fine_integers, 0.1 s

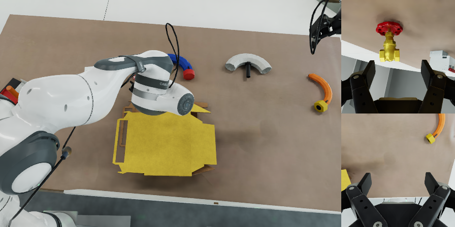R 528 -419 380, -1 -2 -100, -3 -100 2, 87. L 576 156 88, 61 54 -57, -75 63 -20, 70. Camera 8 1 965, 43 2 -90, 7 -100 2
52838,-41933,38035,31234,-393,-200,8694,57633,15568,8815,-10249,19404,2717,7000

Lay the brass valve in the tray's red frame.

52836,-41934,38037,31234,-394,-200,8760,58890,15304,9151,-10051,19097,2361,6991
